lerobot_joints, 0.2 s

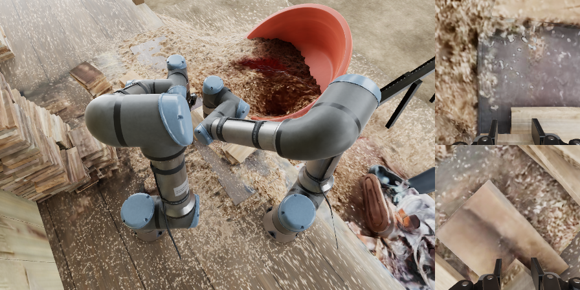R joints -39 -102 -117 -49 91 150, 417 32 44, 0 3 -100, -99 17 0, 36. L joints -87 -105 -113 -54 89 -33, 519 162 44, -2 -2 -100, 58 -81 0, 42. Camera -181 16 984, 48 -2 -88, 1 -100 2
{"right_j1.pos": -39.4, "right_j2.pos": -102.4, "right_j3.pos": -117.1, "right_j4.pos": -49.4, "right_j5.pos": 91.0, "right_j6.pos": 149.7, "right_grip.pos": 41, "left_j1.pos": -86.7, "left_j2.pos": -104.7, "left_j3.pos": -112.9, "left_j4.pos": -53.8, "left_j5.pos": 89.1, "left_j6.pos": -32.7, "left_grip.pos": 48}

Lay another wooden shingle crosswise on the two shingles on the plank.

{"right_j1.pos": -39.7, "right_j2.pos": -102.3, "right_j3.pos": -117.2, "right_j4.pos": -48.8, "right_j5.pos": 91.1, "right_j6.pos": 150.2, "right_grip.pos": 4, "left_j1.pos": -87.2, "left_j2.pos": -105.3, "left_j3.pos": -112.3, "left_j4.pos": -54.2, "left_j5.pos": 88.7, "left_j6.pos": -32.2, "left_grip.pos": 48}
